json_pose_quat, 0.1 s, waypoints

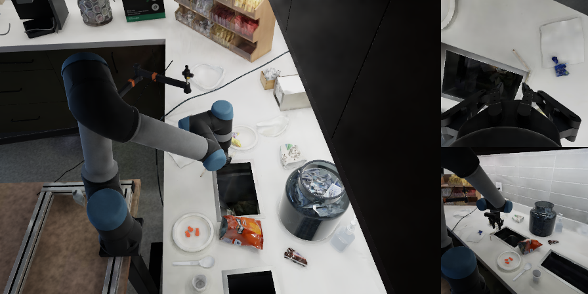R 375 292 71, -1 0 -100, -36 93 0, 45. Camera 327 -510 1128, 4 64 -77, 100 -4 1
{"arm": {"position": [0.375, 0.292, 0.071], "rotation": [0.002, 0.186, -0.983, -0.001], "gripper": 0.045}}

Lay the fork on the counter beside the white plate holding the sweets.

{"arm": {"position": [0.387, 0.343, 0.065], "rotation": [0.003, 0.208, -0.978, -0.001]}}
